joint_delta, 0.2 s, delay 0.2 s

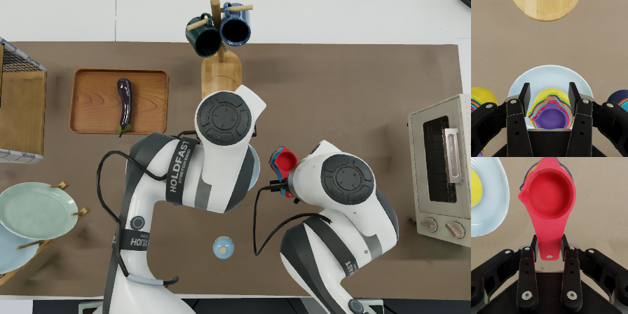R joints 23 2 4 -128 -1 130 23, 462 -157 90, -1 1 -100, 11 -99 -1, 35. L joints 91 -46 -112 -87 -40 113 -19, 590 16 123, 14 2 -99, 8 -100 -1, 50. Camera 461 -5 753, 11 0 -99, 0 -100 0

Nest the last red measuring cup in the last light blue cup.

R501516501519498489519465 L500500500500500500500499
